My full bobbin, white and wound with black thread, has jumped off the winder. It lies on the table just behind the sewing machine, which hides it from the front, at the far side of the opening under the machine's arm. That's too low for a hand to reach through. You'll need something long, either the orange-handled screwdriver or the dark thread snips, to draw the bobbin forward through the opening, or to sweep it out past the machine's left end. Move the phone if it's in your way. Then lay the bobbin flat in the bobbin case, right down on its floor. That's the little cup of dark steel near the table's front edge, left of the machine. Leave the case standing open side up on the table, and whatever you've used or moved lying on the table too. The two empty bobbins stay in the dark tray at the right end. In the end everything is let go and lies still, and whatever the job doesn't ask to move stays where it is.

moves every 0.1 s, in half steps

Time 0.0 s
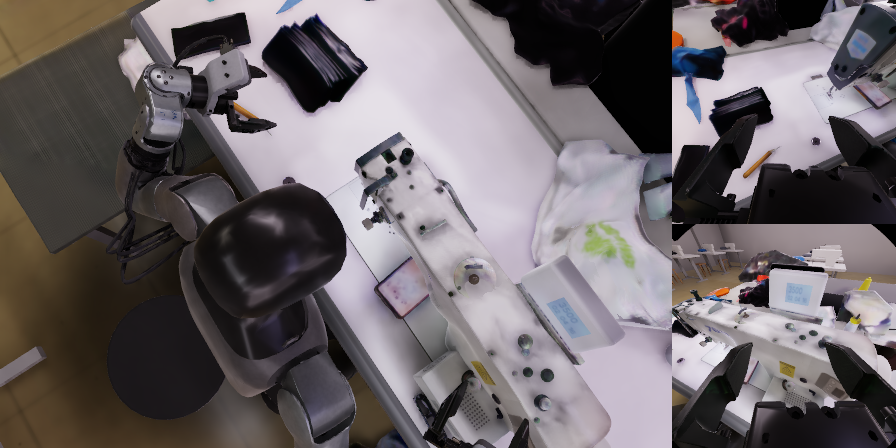C580 R559698225552528581584503445082e505713187 L479722336581557514521495402082e430721302

R485524511500498503500
R468546524499496504500
R458558531497494505500
R458560534494494505500
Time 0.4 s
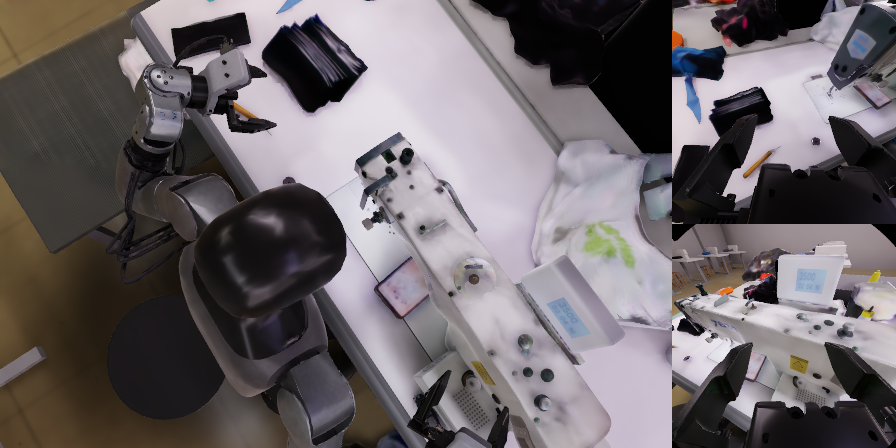C580 R553705229550528582584507446082e499717190 L479722336581557514521495402082e430721302

R458562534494494505500
R458560534494494505500
R459560537491496506500e415482513
R462564539490496507500e402436486
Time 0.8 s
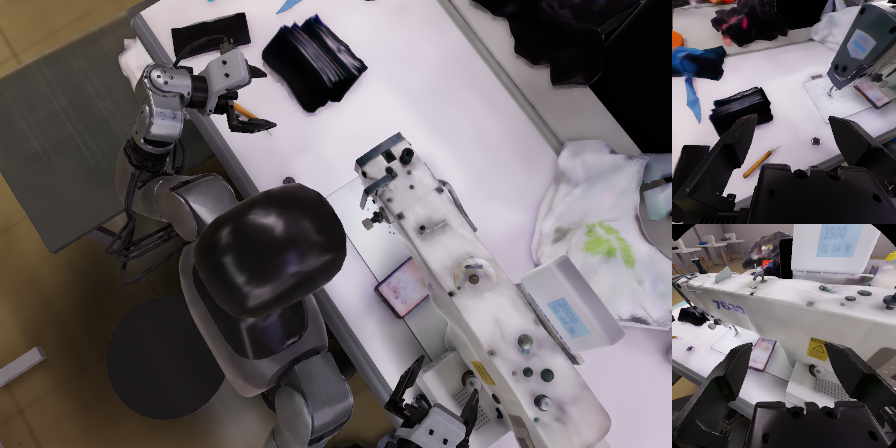C580 R546718233548536580584509446082e486717193 L479722336581557514521495402082e430721302

R463558545494496505500
R466550554498498503500
R470554552494502505500
R470554552493504507500
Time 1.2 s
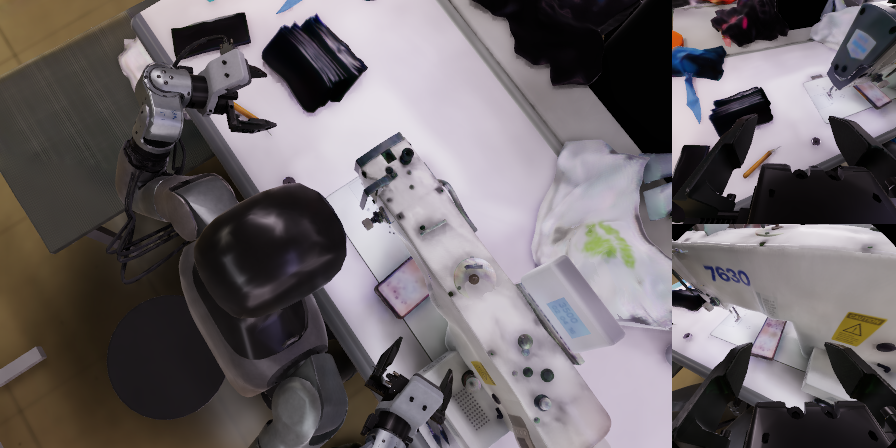C580 R540730240545545577583510445082e479700186 L479722336581557514521495402082e430721302

R474556550491510509500
R474560547486512512500
R477556540486516512500e633470472
R479558537482520514500
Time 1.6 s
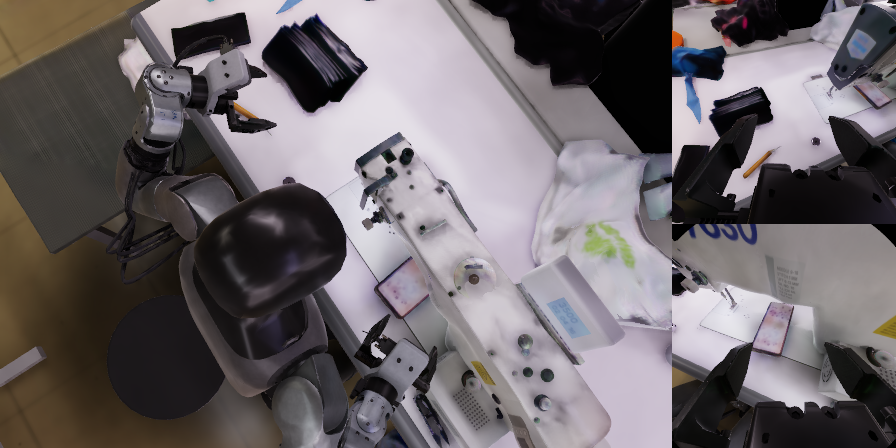C580 R537740248546555569581506441082e498691180 L479722336581557514521495402082e430721302

R477564535479524519500
R473558520481520520500
R462566512477520525500
R462568512474518526500
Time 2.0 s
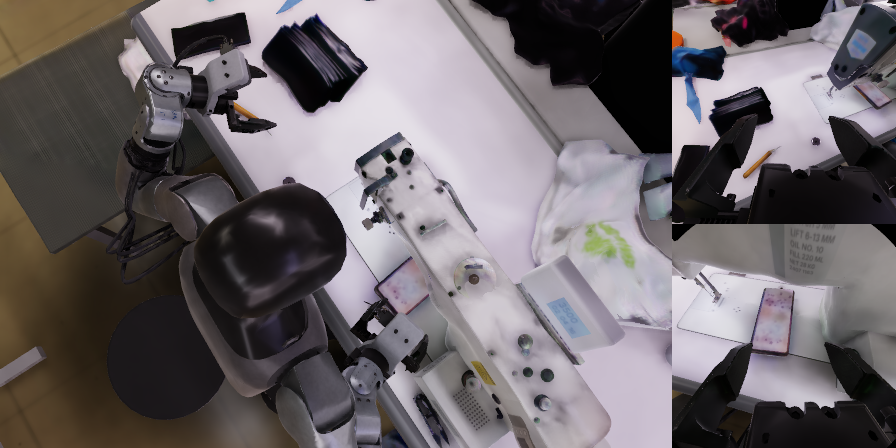C580 R536749254550565557572505431082e515701184 L479722336581557514521495402082e430721302

R468558524476510520500
R471544506480502515500
R477534505485502511500
R481526509489504509500
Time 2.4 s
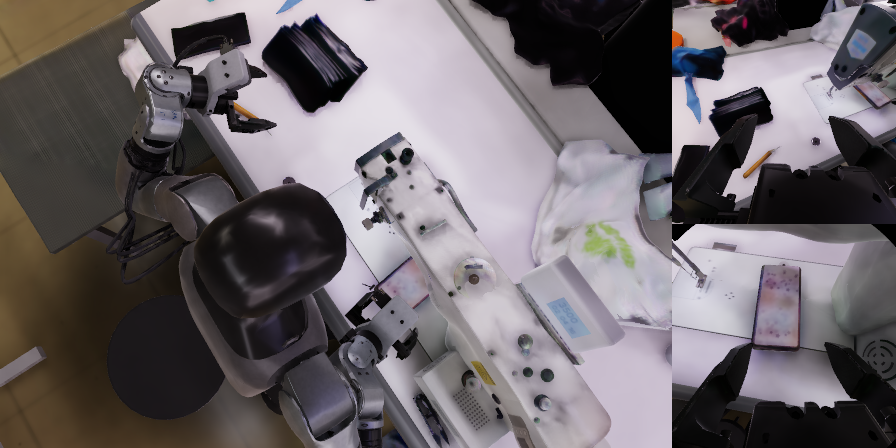C580 R533757256548574547568503427082e516713190 L479722336581557514521495402082e430721302

R483522517491504509500
R485520511490502507500
R486516510494500505500
R487512508494500505500
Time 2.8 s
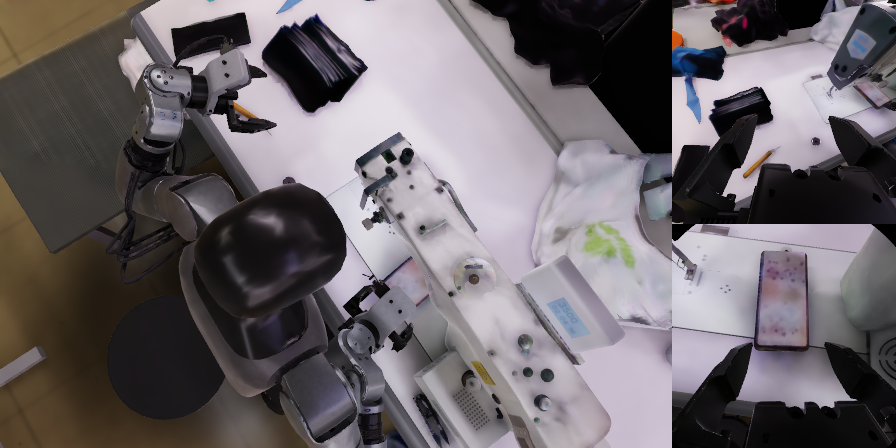C580 R532760258547578542566501425082e516719195 L479722336581557514521495402082e430721302

R489510509
R489508512498500503500
R489508512498500503500
R492504511498500503500e511510515
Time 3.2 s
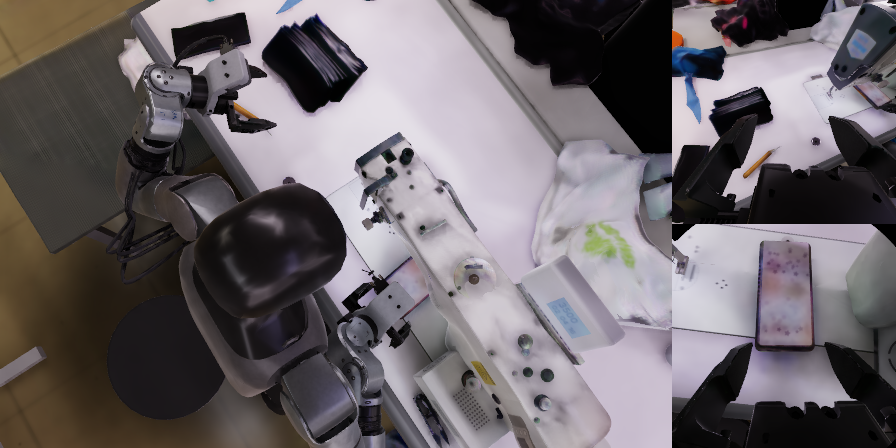C580 R531763259546580539565500424082e516721197 L479722336581557514521495402082e430721302

R491502509e512504511
R491498506
R491496506
R493494507
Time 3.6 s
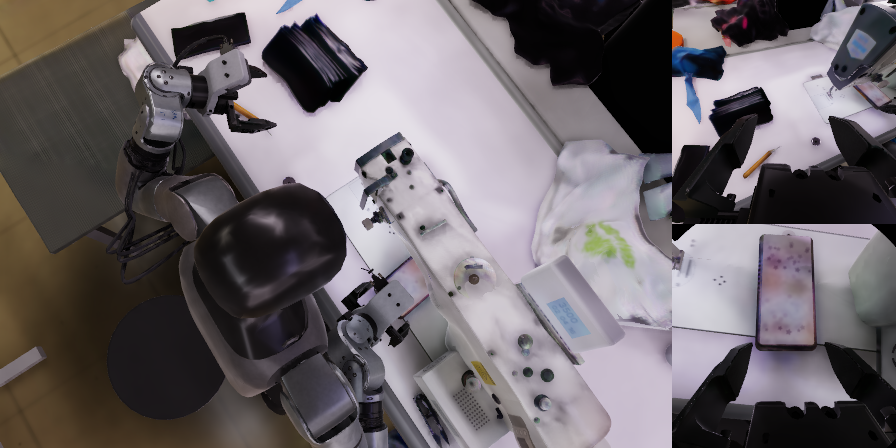C580 R531763259546581537564499424082e517722198 L479722336581557514521495402082e430721302

R494494508
R495494507
R497494505
R498496503
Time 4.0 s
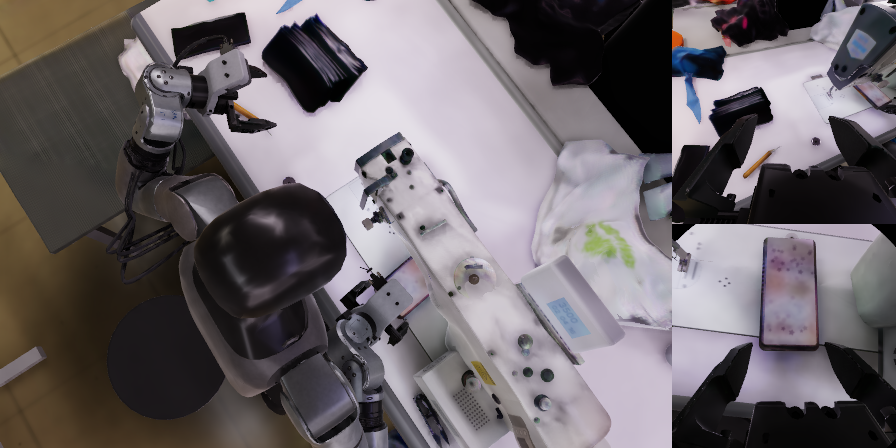C580 R530763260545581539565500424082e517722198 L479722336581557514521495402082e430721302

hold
hold
hold
R505506503
R511512505500502500500
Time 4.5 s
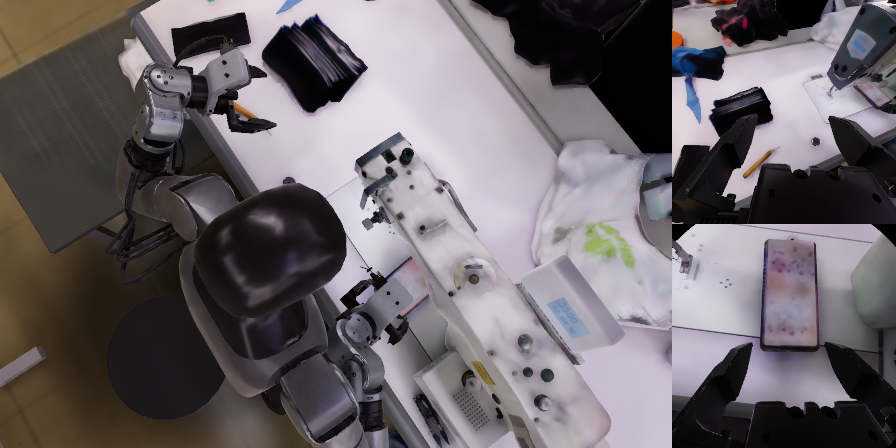C580 R530763260545580539565500424082e517722198 L479722336581557514521495402082e430721302

R510512503
R509512504
R509510504
R511512505
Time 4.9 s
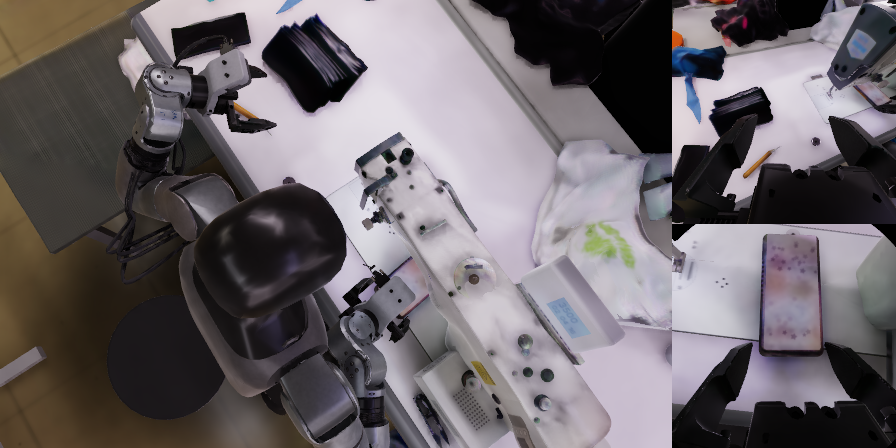C580 R531765261544581538564501424082e517723200 L479722336581557514521495402082e430721302

R509510501
R508510503
R509510504
R508508503
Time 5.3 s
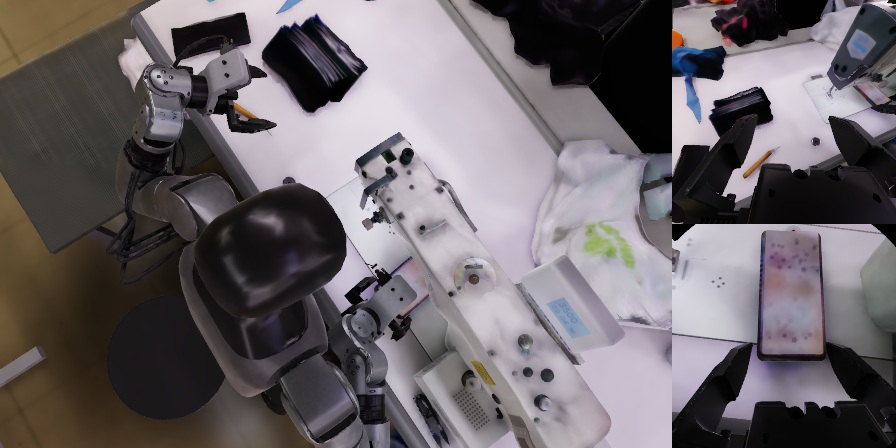C580 R532766262544581538564501423082e517723200 L479722336581557514521495402082e430721302

R507506500
R507506500
R506504502500500497460
R504502501500500497460
